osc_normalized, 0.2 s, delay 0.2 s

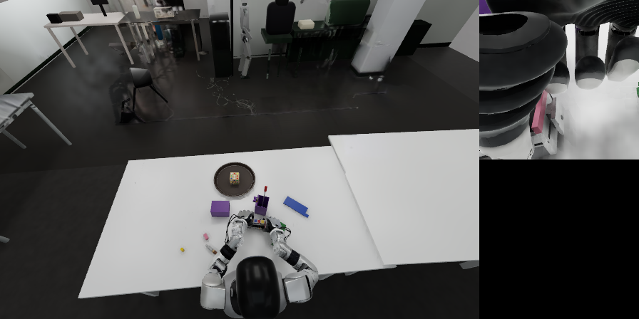R 317 -93 20, 11 49 -87, -98 22 0, 39, tips -9 -76 133, -9 -128 132, 4 -79 86, 19 -84 84, 33 -87 74. L 332 -30 57, -7 -35 -93, 98 -19 0, 19, tips -10 81 133, -13 112 133, -1 79 85, 14 83 83, 28 83 77. Camera -73 42 1062, 64 -2 -77, -6 -100 -2

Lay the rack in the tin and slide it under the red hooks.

[0.000, 0.000, 0.000, 0.000, 0.000, 0.000, 1.00, 0.000, 0.000, 0.000, 0.000, 0.000, 0.000, 0.000, 0.000, 0.000, 0.000, 0.000, 0.000, 0.000, 0.000, 0.000, 0.006, -0.002, 0.001, 0.011, -0.006, 0.004, 1.00, 0.000, 0.000, 0.000, 0.000, 0.000, 0.000, 0.000, 0.000, 0.000, 0.000, 0.000, 0.000, 0.000, 0.000, 0.000]
